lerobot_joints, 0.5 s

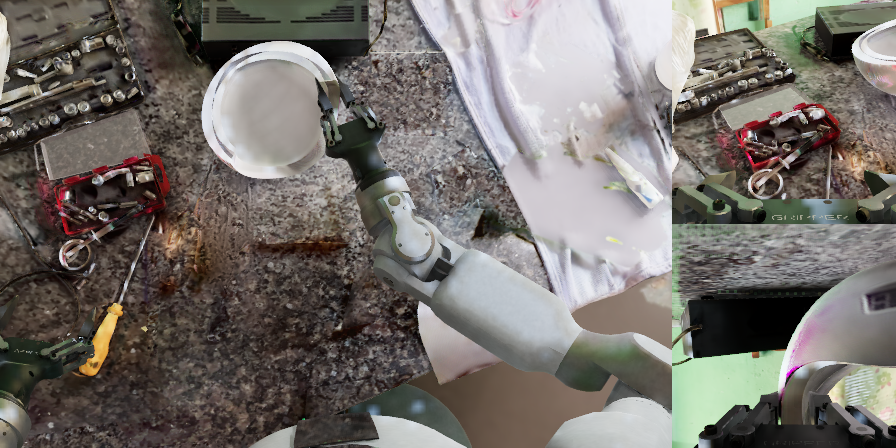R joints -52 61 -26 90 -145 -12 -29, 586 -49 98, 95 29 -11, -28 96 9, 23. L joints 129 -71 -75 -136 -27 31 32, 295 343 165, 77 -22 -60, -27 -96 0, 102. Camera 95 -2 1256, 23 -3 -97, -12 -99 0
{"right_j1.pos": -52.3, "right_j2.pos": 61.5, "right_j3.pos": -26.2, "right_j4.pos": 89.5, "right_j5.pos": -144.6, "right_j6.pos": -11.7, "right_j7.pos": -29.4, "right_grip.pos": 23, "left_j1.pos": 129.2, "left_j2.pos": -71.5, "left_j3.pos": -74.6, "left_j4.pos": -135.9, "left_j5.pos": -27.1, "left_j6.pos": 31.1, "left_j7.pos": 31.9, "left_grip.pos": 100}

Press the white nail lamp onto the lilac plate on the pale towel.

{"right_j1.pos": -52.5, "right_j2.pos": 60.6, "right_j3.pos": -23.5, "right_j4.pos": 95.6, "right_j5.pos": -135.7, "right_j6.pos": -11.9, "right_j7.pos": -28.8, "right_grip.pos": 0, "left_j1.pos": 129.2, "left_j2.pos": -71.5, "left_j3.pos": -74.6, "left_j4.pos": -135.9, "left_j5.pos": -27.1, "left_j6.pos": 31.1, "left_j7.pos": 31.9, "left_grip.pos": 100}
